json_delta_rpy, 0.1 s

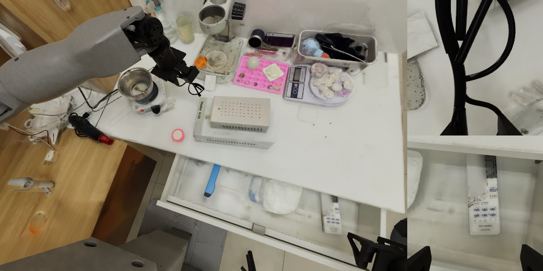R 311 -577 41, 40 15 -90, 12 -99 -11, 71. L 642 36 108, 6 -11 -99, -94 34 -9, 30. Camera 323 -211 613, 27 20 -94, 27 -95 -13

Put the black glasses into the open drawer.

{"right": {"grip": 0.80}, "left": {"position": {"x": -9.5, "y": -2.9, "z": -1.8}, "rotation": {"roll": 0.1, "pitch": 0.5, "yaw": -0.7}, "grip": 0.26}}
